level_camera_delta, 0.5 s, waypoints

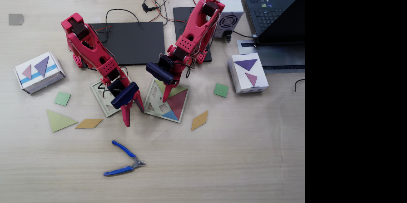R -39 602 181, 48 73 -49, 47 25 84, 70. L 57 600 267, -12 98 -18, 30 21 93, 69. Camera 622, 1 94 34, 100 -1 0

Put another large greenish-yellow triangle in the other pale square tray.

R502482499506500506499 L509474468498520492501
